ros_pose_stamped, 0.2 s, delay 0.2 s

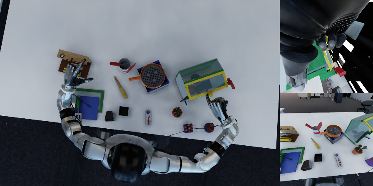R 335 -344 129, 94 -15 -32, -26 -90 -36, 92, tips -23 -40 134, -25 -154 124, 0 -81 80, 14 -82 76, 29 -85 72. L 335 255 152, 61 -78 -18, 57 27 77, 88, tips -18 36 135, -21 148 127, -1 80 80, 14 84 74, 31 84 74. Camera 85 -33 1461, 14 3 -99, 20 -98 0
right_pose: {position: {x: 0.3347, y: -0.3437, z: 0.1290}, orientation: {x: -0.783, y: 0.216, z: -0.579, w: 0.067}}
right_gripper: {position: 0.0920}
right_thumb: {thumb_x: -0.0230, thumb_y: -0.0402, thumb_z: 0.1336}
right_index: {index_x: -0.0249, index_y: -0.1541, index_z: 0.1243}
right_middle: {middle_x: -0.0001, middle_y: -0.0809, middle_z: 0.0802}
right_ring: {ring_x: 0.0142, ring_y: -0.0821, ring_z: 0.0758}
right_little: {little_x: 0.0290, little_y: -0.0847, little_z: 0.0724}
left_pose: {position: {x: 0.3345, y: 0.2551, z: 0.1521}, orientation: {x: 0.605, y: 0.473, z: 0.000, w: 0.641}}
left_gripper: {position: 0.0880}
left_thumb: {thumb_x: -0.0176, thumb_y: 0.0364, thumb_z: 0.1348}
left_index: {index_x: -0.0209, index_y: 0.1481, index_z: 0.1267}
left_middle: {middle_x: -0.0005, middle_y: 0.0804, middle_z: 0.0795}
left_ring: {ring_x: 0.0143, ring_y: 0.0836, ring_z: 0.0741}
left_little: {little_x: 0.0307, little_y: 0.0842, little_z: 0.0744}

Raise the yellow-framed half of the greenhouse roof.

right_pose: {position: {x: 0.3304, y: -0.3474, z: 0.1506}, orientation: {x: -0.783, y: 0.237, z: -0.565, w: 0.105}}
left_pose: {position: {x: 0.3344, y: 0.2551, z: 0.1522}, orientation: {x: 0.604, y: 0.474, z: 0.000, w: 0.641}}
